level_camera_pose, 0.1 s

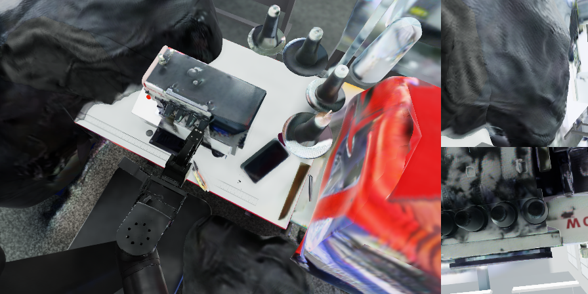R -58 580 212, 45 0 89, 13 -99 -6, 17. L -549 476 425, 52 57 63, 76 2 -65, 107. Camera 783, 0 96 29, 100 0 0
R485645303545500589513401494017 L363619356552557563576502435107

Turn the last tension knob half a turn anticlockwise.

R484645301545500589512401494027
